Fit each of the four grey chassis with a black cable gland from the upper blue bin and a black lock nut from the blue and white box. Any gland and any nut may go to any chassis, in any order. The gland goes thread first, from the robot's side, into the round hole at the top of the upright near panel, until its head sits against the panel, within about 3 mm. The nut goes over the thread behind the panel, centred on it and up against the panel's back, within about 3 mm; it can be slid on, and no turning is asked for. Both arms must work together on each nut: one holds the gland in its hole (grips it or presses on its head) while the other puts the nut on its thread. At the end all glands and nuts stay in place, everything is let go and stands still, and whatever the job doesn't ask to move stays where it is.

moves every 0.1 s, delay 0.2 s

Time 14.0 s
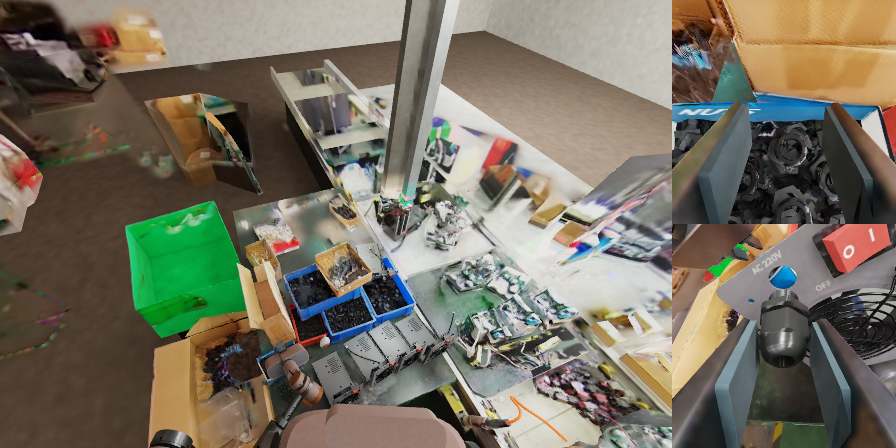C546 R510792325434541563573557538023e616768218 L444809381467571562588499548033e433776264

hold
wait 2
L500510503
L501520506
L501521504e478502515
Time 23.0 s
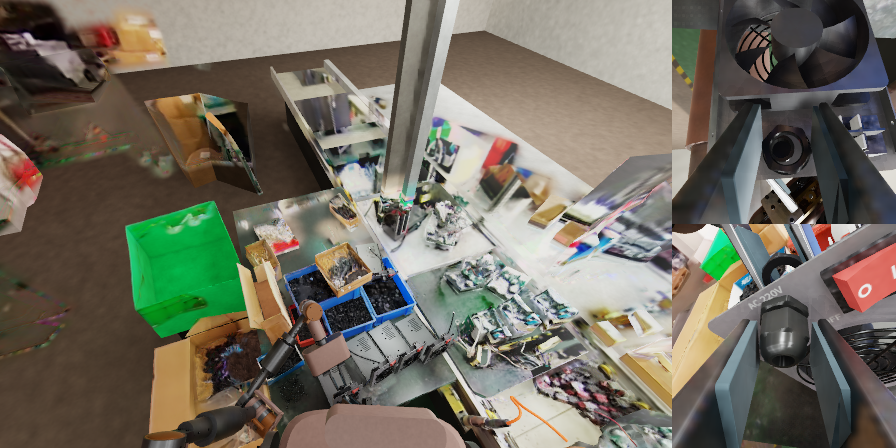C546 R507791331434541563572558538023e612770224 L504792341539570441587492548023e435761318

L501504493501502501504
L501503494e489500502
L500501498500500500490e489499504
L498501500
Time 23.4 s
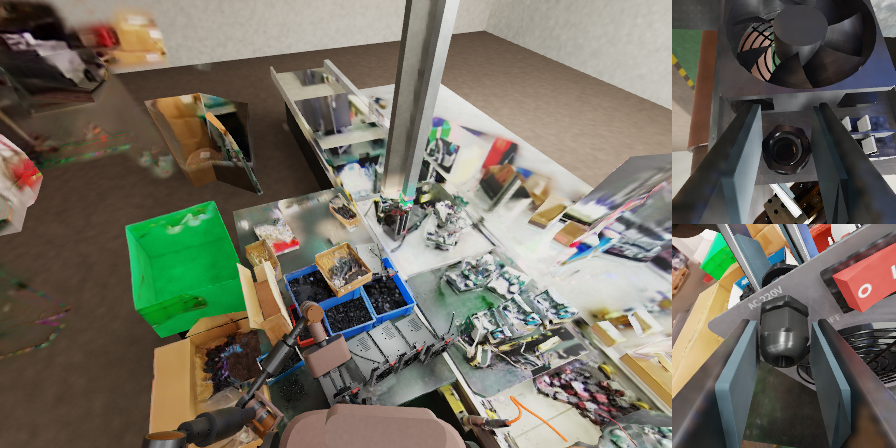C546 R507791331434541563572558538023e612770224 L504793340538571440588492547023e434761317

L500501500500500500504
L500500500
L500500500500500500490
L501499500
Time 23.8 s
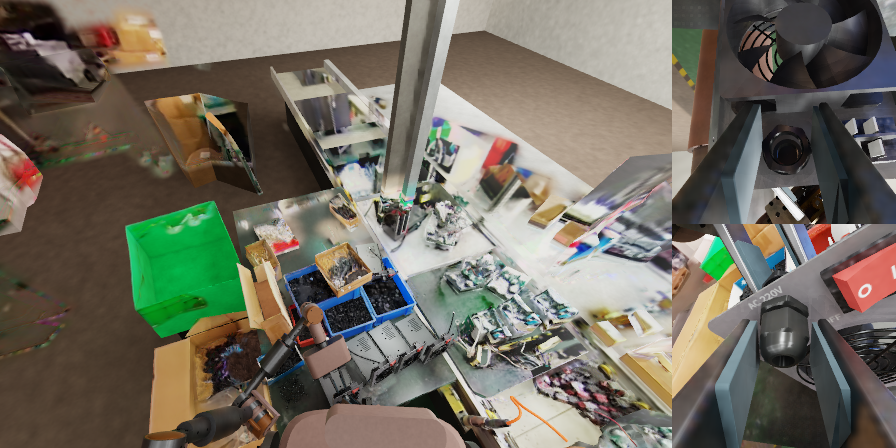C546 R507791331434541563572558538023e612770224 L504793339538571441588492547023e432761318

L502499500500500500504
Le490497506
L500500500500500500490e489497506
L498500500
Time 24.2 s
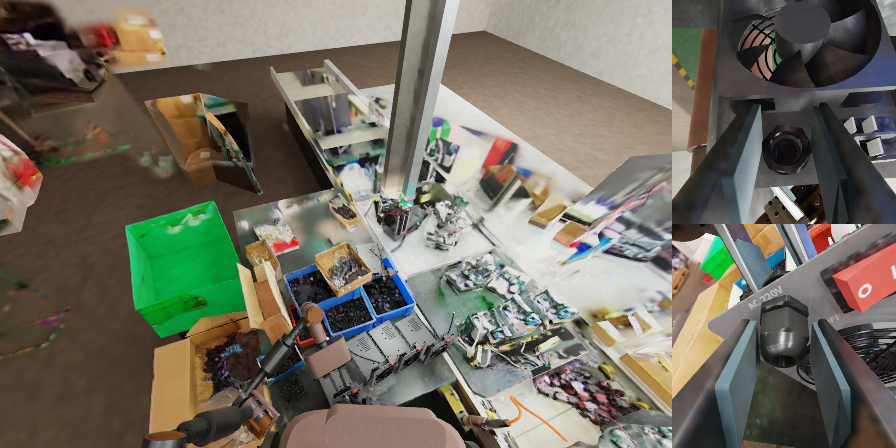C546 R507792331434541563572558538023e612770224 L504793339538571441588492547023e432761318

L500500500501500500504
hold
L500500500500500500490
hold
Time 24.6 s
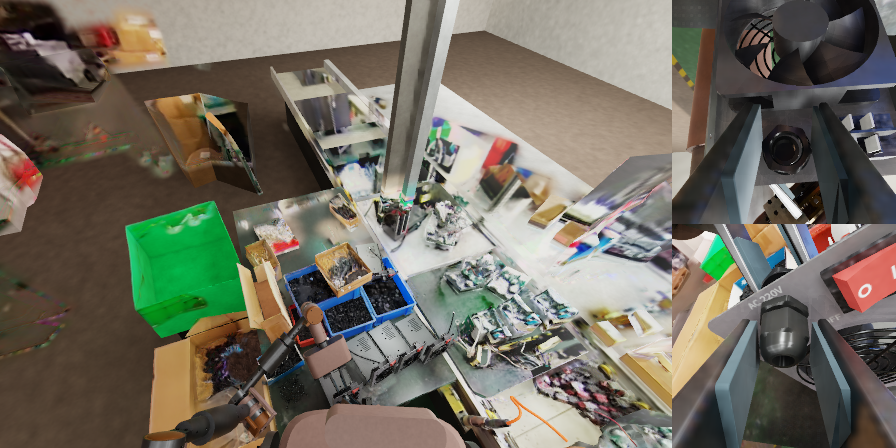C546 R507792331434541563572558538023e612770224 L504793339538571441588492547023e430761320

L500500500500500500504
L500500499
L500501498500500500490
L500501498e486496507
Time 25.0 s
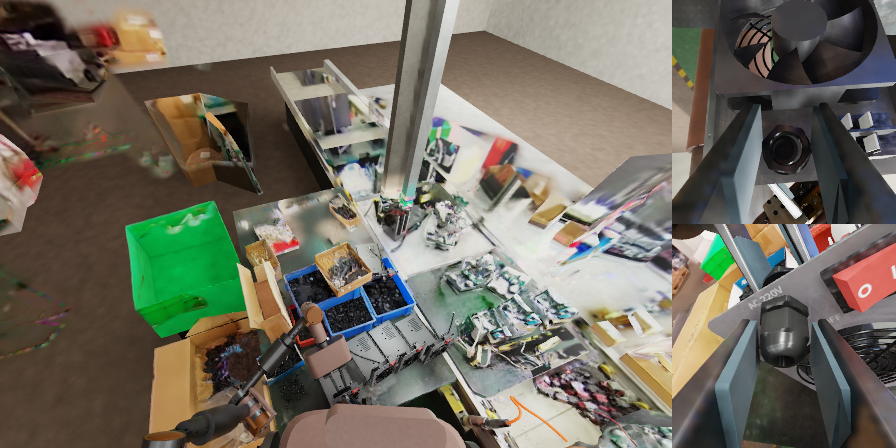C546 R507792331434541563572558538023e612770224 L504793339538571441588492546023e429761320

L501501498500500500504e482495510
L499502499
L499501499500500501490
L500500498
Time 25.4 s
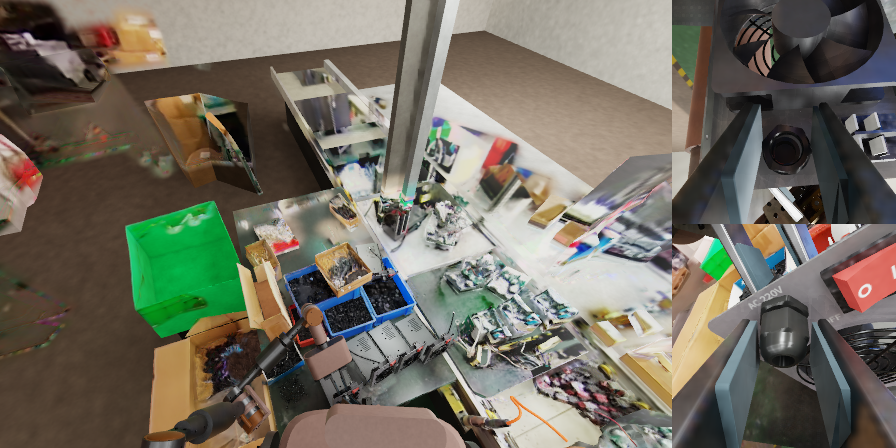C546 R507792331434541563572558538023e612770224 L505793338538571441588492547023e426760322

L501500498500500500504e487495508
L501500498e484494510
L500501498500500500490
hold
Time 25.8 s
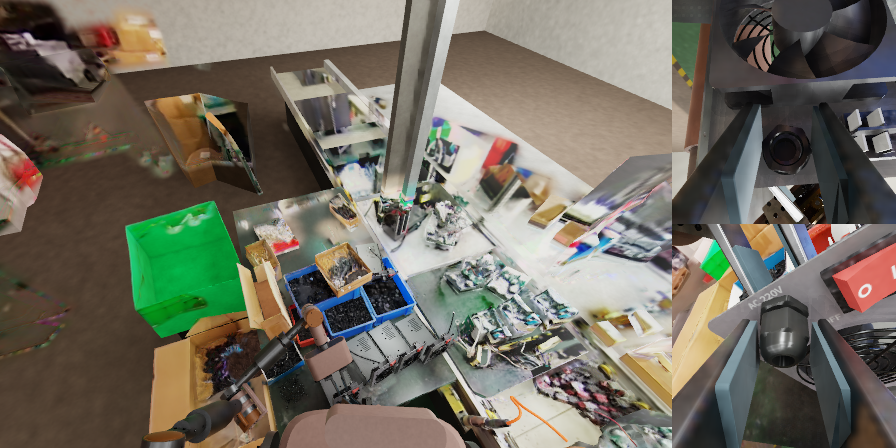C546 R507792331434541563572558538023e612770224 L505793338538571441588492547023e423759323

L501500498500500500504
L501500498e491495506
L501500498500500500490e489494508
L500501498
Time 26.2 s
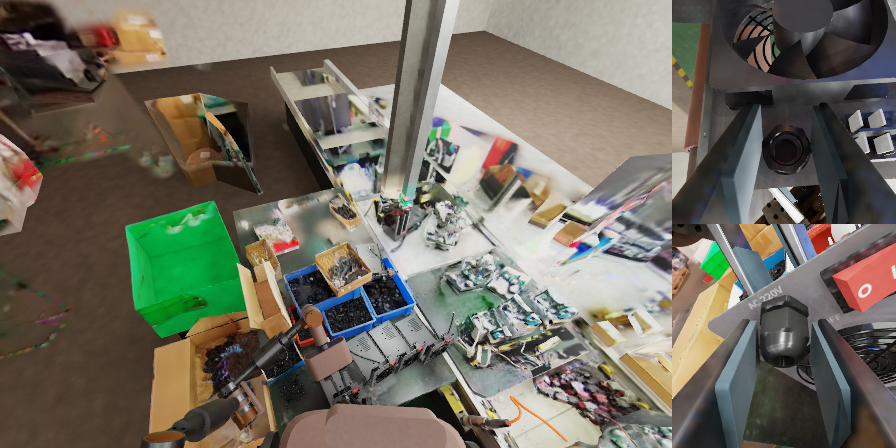C546 R507792331434541563572558538023e612770224 L505793338538571441588492547023e421758325

L501500497500500500504
L500500500
L500500500500500500490
hold
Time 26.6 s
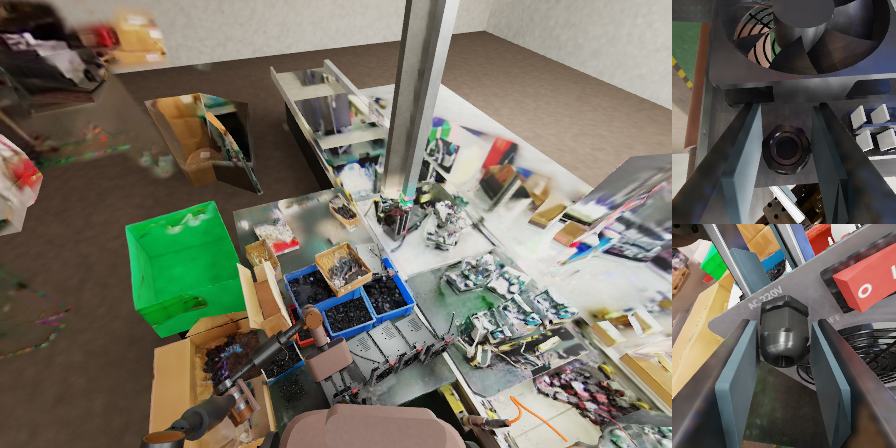C546 R507792331434541563572558538023e612770224 L505793337538572441588492547023e419757326

L500500500500500500504
hold
L500500500500500500514
L500500500500500500506
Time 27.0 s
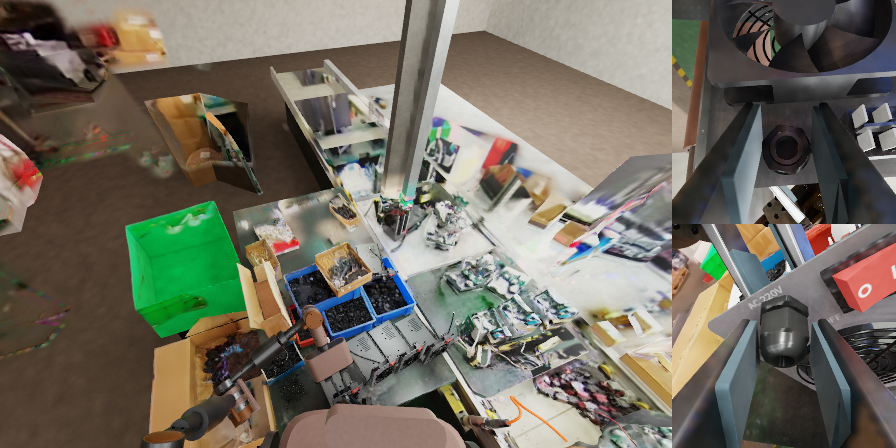C546 R507792331434541563572558538023e612770224 L505793337538571441588492547023e419757326

hold
hold
hold
hold
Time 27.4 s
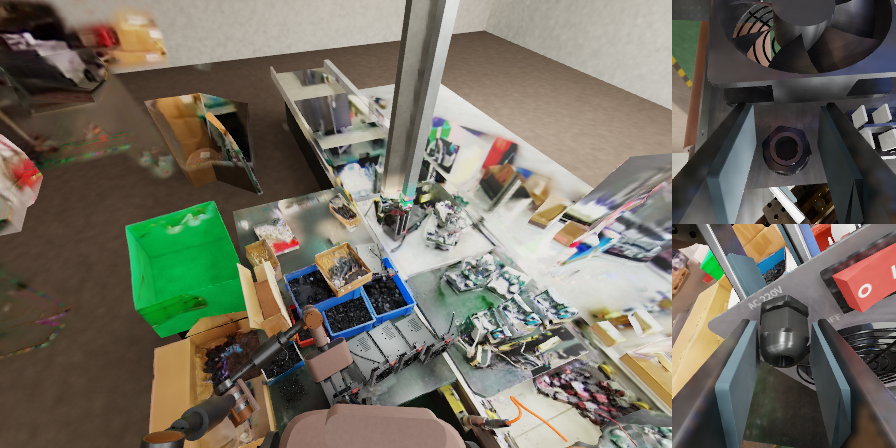C546 R507792331434541563572558538023e612770224 L505793337538571441588492547029e419757326

hold
R500500500500500500514 L500498500
R500500500500500500512 L499496500
R500500498 L495488507501501500500
R500500497 L491481513501502499500e492486516
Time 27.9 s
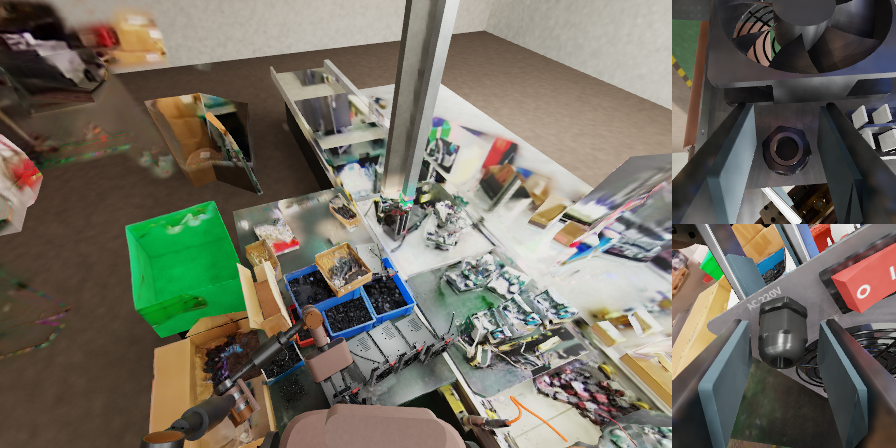C546 R507792331434541563572558538033e612770223 L505793337538571441588492547029e418756327

R504499492 L486477527508510497519e491475527
R508498488 L482477537514518495519
R511493484 L480478545520524493505
R513487483 L479480549523528491500
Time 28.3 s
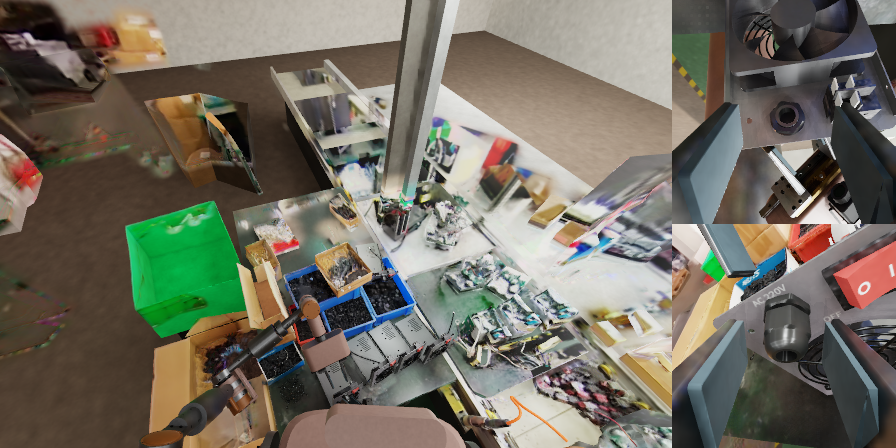C546 R509791329434541563572558538035e613769221 L501784346533576444593483532048e416748335

R510479486 L479480551524529491500
R508474490 L479480551525529492500
R505478495 L479482552524529492500
R503484497 L478484553522530493500
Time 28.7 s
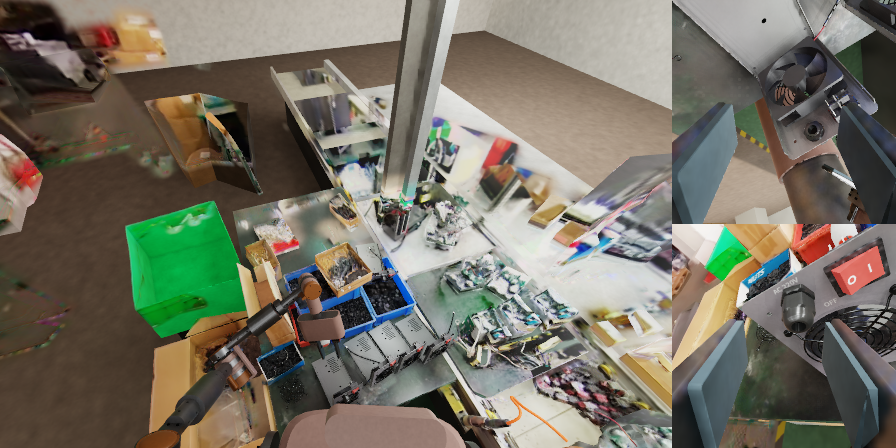C546 R512785324434541563572557538035e616767216 L494777364526586457593466487048e416736345

R501493498 L477492556519531497500
R500497499e494497494 L476499559517532501500
Re494497494 L475504562515532504500
L475505562514532505500
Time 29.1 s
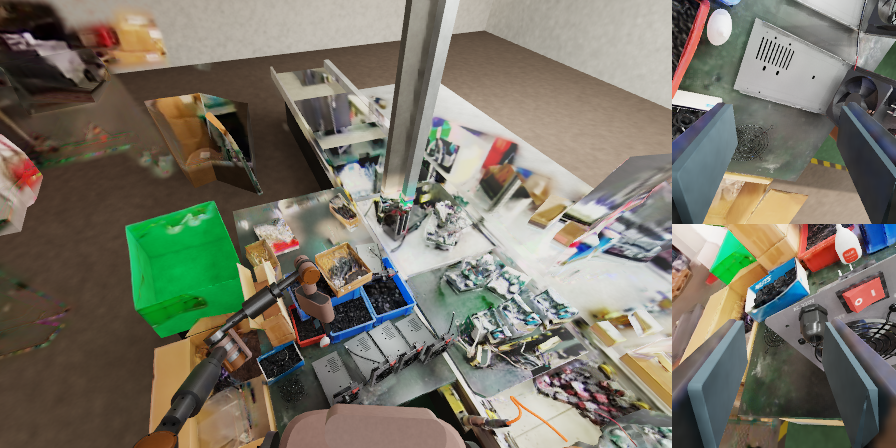C546 R514779323434541563572557539035e615766214 L486773386519595474570469436048e414724352

L475506562514532506500e522477509
L476507561514532506500e523484506
L481514550511524504500
L482520541508516502500
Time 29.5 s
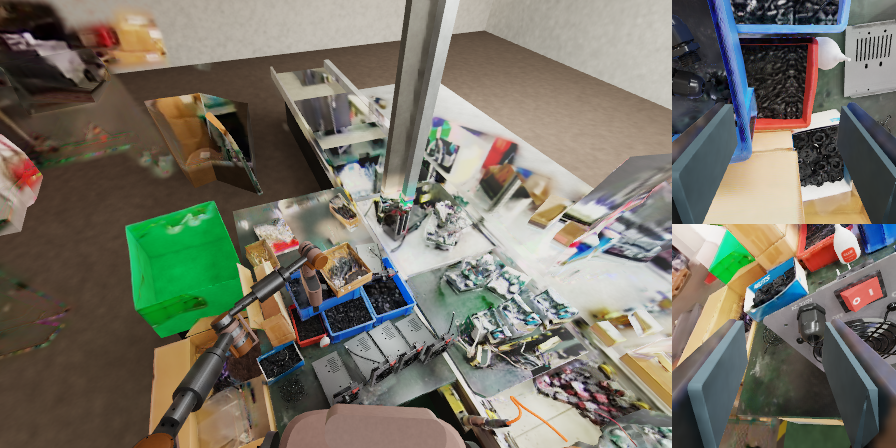C546 R514779323434541563573557538035e614765213 L477776412504599490529490405048e421712357

L488523524504508501500
Re495497495 L493522511
Re494497494 L497515503e511507497
L499508501e508507497
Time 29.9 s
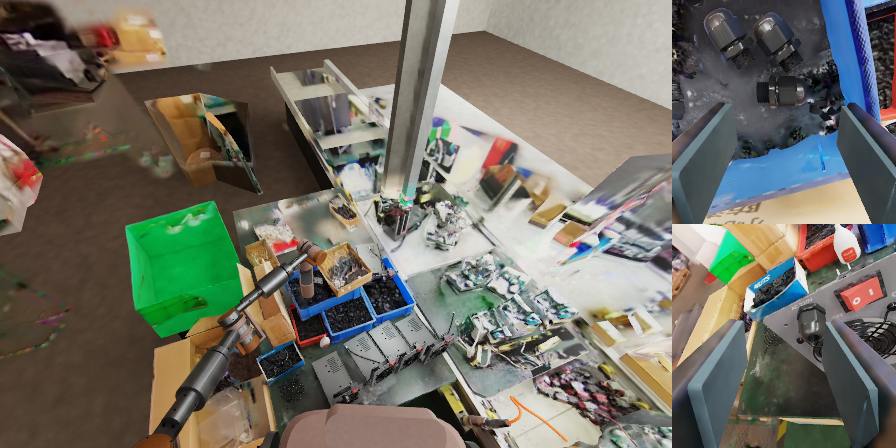C546 R514779323434541563573557539035e614765212 L471784427501600500509500400048e426709357

L501504499
hold
hold
hold
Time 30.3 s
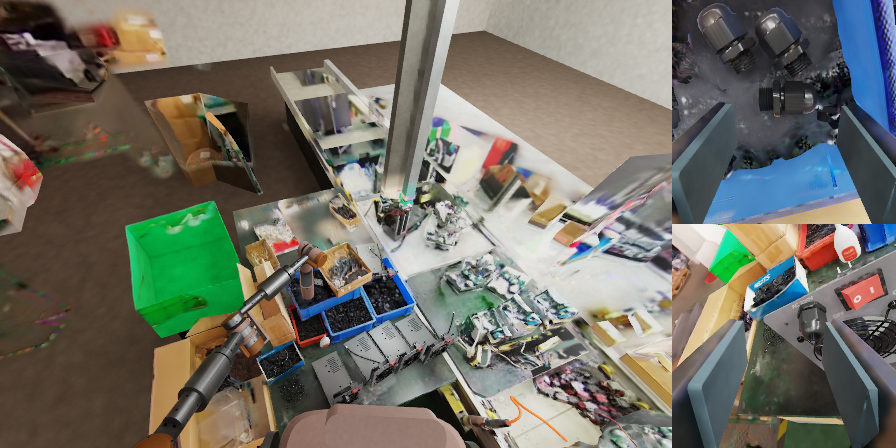C546 R514779323434541563572557538035e613764211 L471787427500600500509500400048e428711357

hold
hold
L501509500500497500500
L501519500500494500500
